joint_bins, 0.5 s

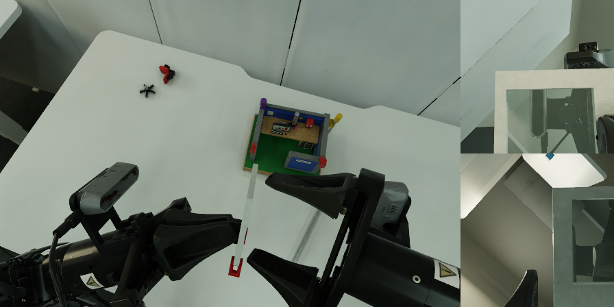R joints 21 71 -64 75 58 46, 228 -23 433, 15 96 -23, -70 -6 -71, 88. L joints -44 66 -27 19 -57 -64, 207 23 433, 45 -83 34, -70 -9 71, 7. Camera 164 -1 733, 38 13 -92, 31 -95 0

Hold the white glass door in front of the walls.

122 126 128 127 134 129 225 128 128 128 128 127 128 0
